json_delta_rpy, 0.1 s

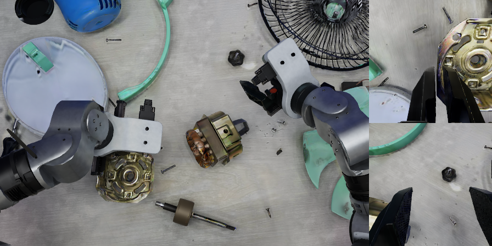R 342 -160 123, 60 44 -67, 54 -84 -7, 56. L 243 63 92, -8 -25 -96, -99 17 4, 7. Camera 134 -21 848, 19 -2 -98, -9 -100 0

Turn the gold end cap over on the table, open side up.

{"right": {"position": {"x": 4.2, "y": 2.4, "z": -6.1}, "rotation": {"roll": -1.3, "pitch": 1.9, "yaw": -1.4}, "grip": 0.67}, "left": {"position": {"x": 0.0, "y": 6.9, "z": -8.0}, "rotation": {"roll": 2.3, "pitch": -0.3, "yaw": -0.5}, "grip": 0.00}}
